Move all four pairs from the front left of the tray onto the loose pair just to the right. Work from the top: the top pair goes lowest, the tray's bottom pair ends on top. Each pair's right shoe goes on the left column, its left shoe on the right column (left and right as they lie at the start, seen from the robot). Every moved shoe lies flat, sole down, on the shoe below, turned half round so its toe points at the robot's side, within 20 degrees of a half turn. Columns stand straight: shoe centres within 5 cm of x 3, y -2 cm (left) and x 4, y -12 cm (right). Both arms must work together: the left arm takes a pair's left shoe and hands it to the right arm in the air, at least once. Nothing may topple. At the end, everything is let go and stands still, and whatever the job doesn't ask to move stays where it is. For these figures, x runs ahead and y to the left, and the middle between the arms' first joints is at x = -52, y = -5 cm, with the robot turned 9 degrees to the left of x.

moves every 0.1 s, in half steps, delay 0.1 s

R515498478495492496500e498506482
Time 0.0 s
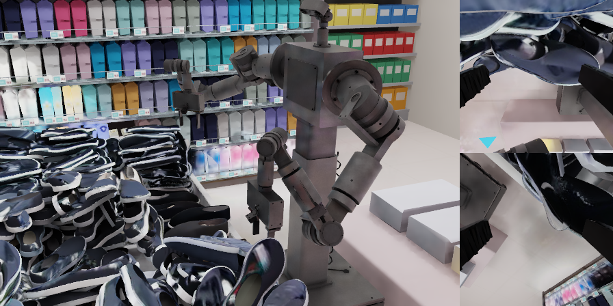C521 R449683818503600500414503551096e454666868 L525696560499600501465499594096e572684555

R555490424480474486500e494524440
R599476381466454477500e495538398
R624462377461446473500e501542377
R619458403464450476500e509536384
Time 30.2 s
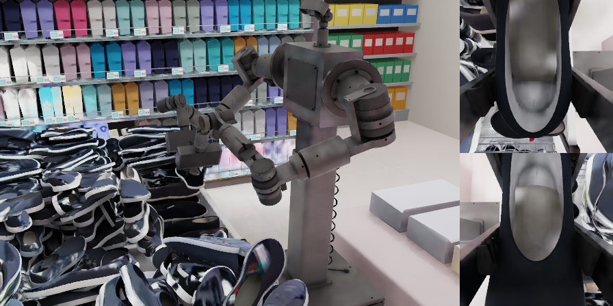C521 R461694687515588455406499466053e481675777 L464694678484588544594501534055e526649584

L501500496500498500540
R499500508 L505500487498500499526
R495500513 L508500477
R495500513 L509500476
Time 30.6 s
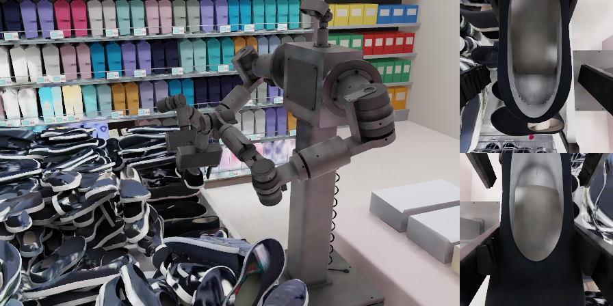C521 R461694688515588456406499466053e481675777 L464694676484588544594501534095e526649583

R495500513 L509502476
R493500512 L510502478
R492500510 L512500479
R488500504500510500490 L515500482501490498500
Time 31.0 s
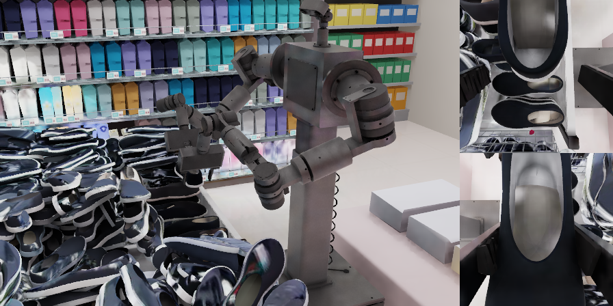C521 R460694691515588456406499466053e480676779 L467694671483588544594501534095e528651578

R485500499500520500490 L518502485501480498500
R485500494500528500490 L522502487500472500500
R485500494500534500490 L525502490500466500500
R485500494500534500490 L525504490498466499500
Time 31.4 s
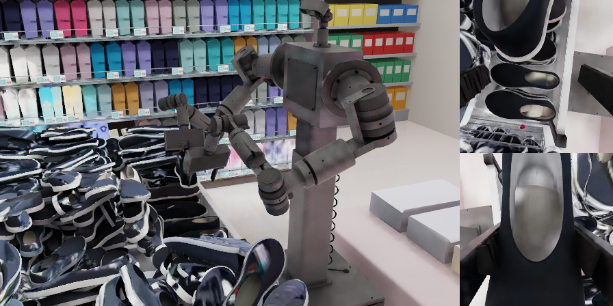C521 R456694691507588454401499484052e482678779 L471694668476588541586500550095e531654575

R484500492500534500490 L525502490498466499500
R486500493500534500490 L524500492500466500500
R486500493500534500490 L525502490500466500500
R486500493500534500490 L527502491501466498500
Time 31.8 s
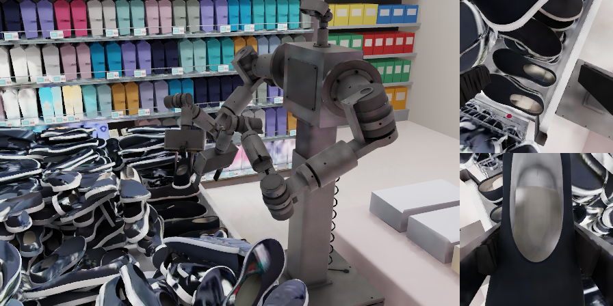C521 R452694690494589454401499511052e486679778 L476694665466589532569501572096e533658575

R486500493500534500490 L526502493501466498500
R486500493500534500490 L524502492498466499500
R486498493498534499490 L524500492498466499500e510530536
R486498493498534499490 L525500494500466500500e511532540
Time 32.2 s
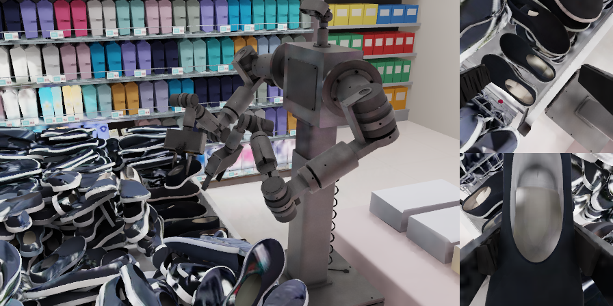C521 R447694688480588458409499541052e490679774 L482694662459589519544501590096e535663580

R485500494500534500490 L527502497503466499500
R486500493500534500490 L526502493501466498500
R486498493500532500490 L524500492500468500500
R491498495500518500490 L513500499500482500500
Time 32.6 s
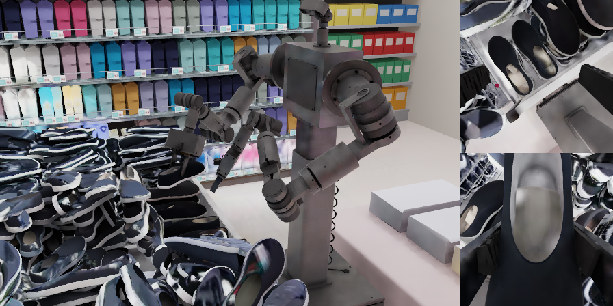C521 R443694687470589465423499564052e494677771 L487694660456589508519501598096e537668588

R493498495500516500490 L513500499501484498500e512522532
R489496496500524500490 L517496494500474500500e515528542
R491494495500522500490 L518498498502478501500
R491490495498526499490 L518494496503474499500
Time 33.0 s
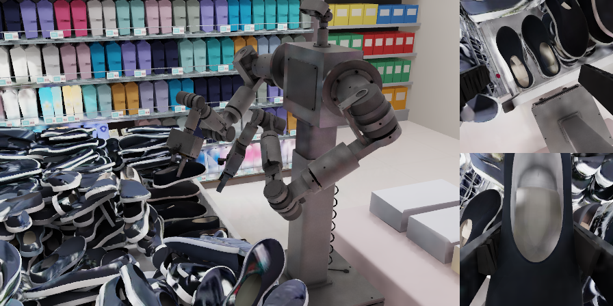C521 R442694687465589469432499573052e495675768 L490693659456590502505501600096e538671595

R488486493498532499490e492478480 L520488492501466498500
R488486493500534500490e489472479 L521486495500466500500
R485484494500534500490 L521486495500466500500e513514558
R488484493500528500490 L521486495501470498500e514514554
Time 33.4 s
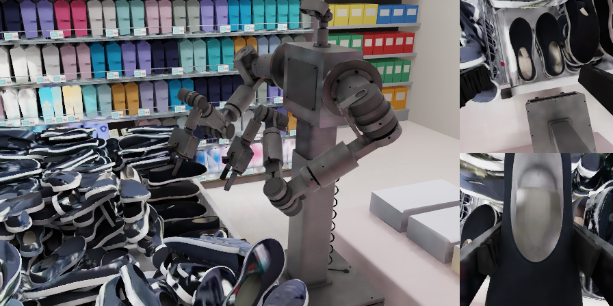C521 R438691686458589480456499590052e494670763 L494690657457590489477501597096e539673604

R488484493500524500490 L522488498503474499500
R493490495500514500490 L511492498502488501500
R499496497
hold
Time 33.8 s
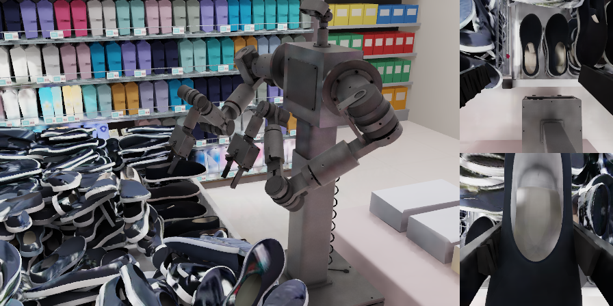C521 R437689685456589485466499594052e494665759 L497689657459590485466500594096e541674610

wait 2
L496510500e500500494
L482534502499500502500e499500474
L471564498499500504500e498498448
L468592488499500504500e498498429
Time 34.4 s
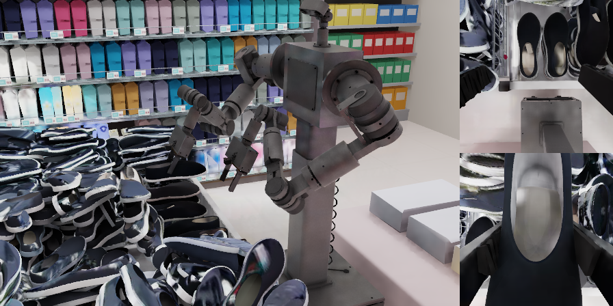C521 R437689685456589485466499594052e494665759 L494697657458590486467499594096e541674604

L470612476e502496420
L477620464e506494421
L487616455497498497500e508494426
L495596456498498495500e508494443
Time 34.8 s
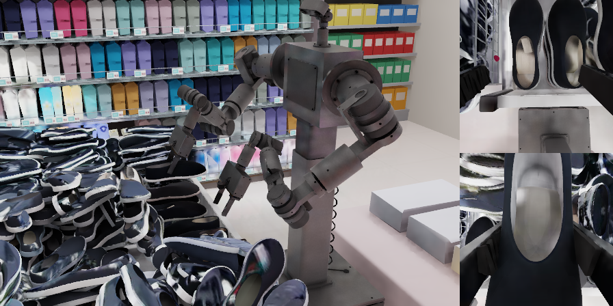C521 R437689685456589485466499594052e494665759 L489722651458590486467500594096e541673589

L499558468e505496463
L501520485e504498484
hold
hold
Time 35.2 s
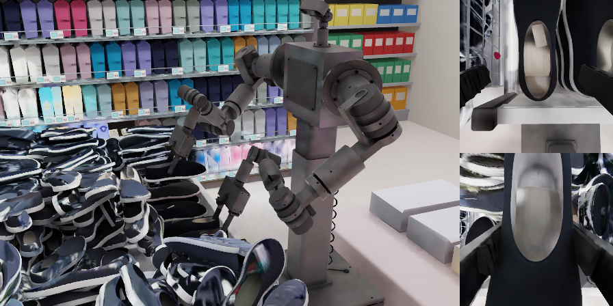C521 R437689685456589485466499594052e494665759 L489730647459590485466501594096e542673583

hold
hold
R500510500 L498510499501500498493
R500520500 L496520500501500498493
R500524500 L496522500
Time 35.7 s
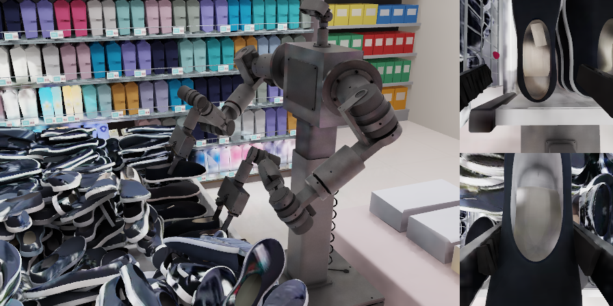C521 R437690685456589485466499594052e495666760 L488731648460590485466500594091e542673583

R500524500 L496522499
R501524503 L496522499
R501524503e491514514 L498522499
R500524500e488512515 L498524499
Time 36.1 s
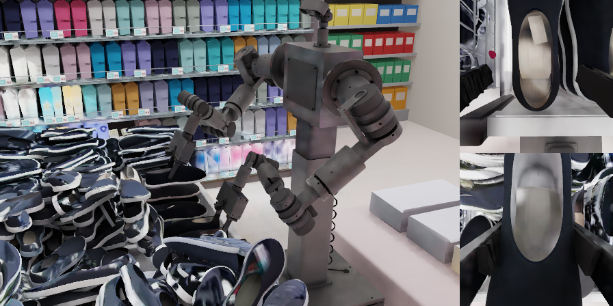C521 R437695685456589485466499594052e495668761 L487736648460590485466500594090e543674583

R497524501 L499524497
R499524502 L499522497
R499524502 L498524499
R500524500 L498524499
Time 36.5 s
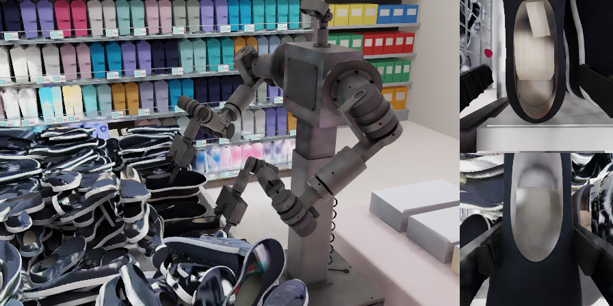C521 R437700685456589485466499594052e495670763 L487741647460590485466500594090e544675583

R502524501 L499522497
R501524503 L499514497500500500460
R499524502e493510514 L500506500500500500460
R500524500e491510514 L500502500500500500460
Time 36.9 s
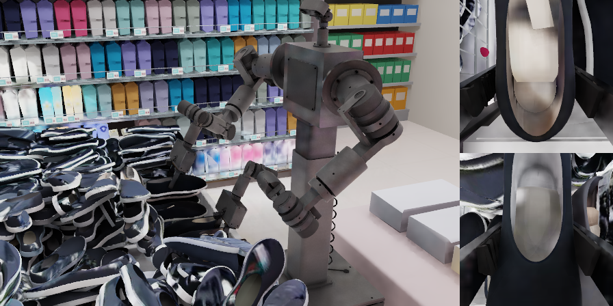C521 R437706685457589485466499594052e495673765 L486745647460590485466500594059e545676583

R497524501 L500502500500500500460
R499524502 L500502500500500500460
R501524503 L501500498500500500460
R501524503 L500488500501500496460
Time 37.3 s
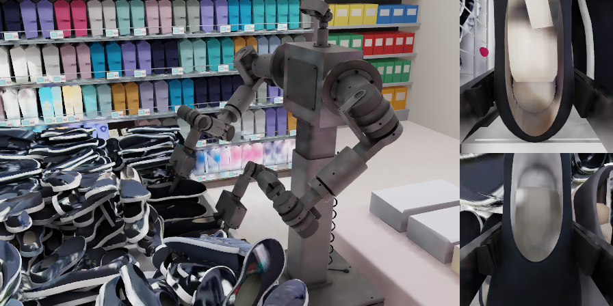C521 R437710685456589485466499594052e495674767 L486745647460590485466500594056e545676583

R500524500 L500478500503500492490
R500524500 L496474499503500491490
R499524502 L496474500504500489490
R499524502e491508512 L496472500505500487490
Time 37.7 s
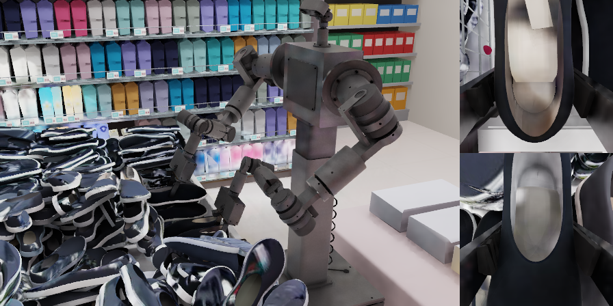C521 R437716685456589485466499594052e495676768 L486741647466593487466501594056e543674583

R501524503e491508514 L496472499505500487490
R497520501 L501474503505500491490
R500518500 L507476505505500491490
R501510503500500500514 L513482505502500494490
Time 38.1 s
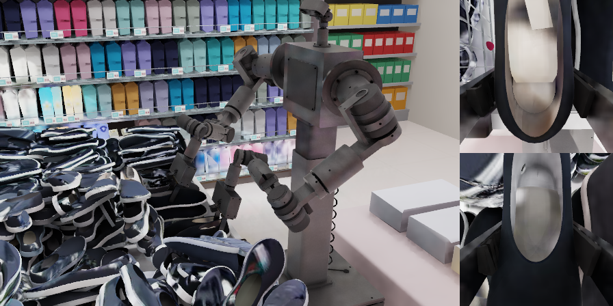C521 R437721685456589485466499594052e495677769 L487735647476597491466500594056e540671582

R499506502500500500513 L516486508501500498490
R500502500500500500506 L518486509
R500496500 L519484507
R500486500 L513480505
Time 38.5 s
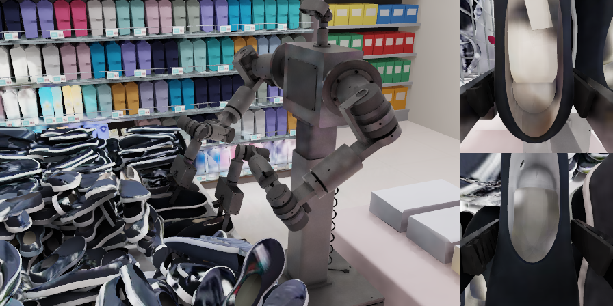C521 R437721685456589485466499594066e495677770 L491731649477597491466500594056e539670583

R500478500 L509476505
R500476500 L505474504499500502490
R500476500e485492501 L502474501
R500476500e483492500 L502474501
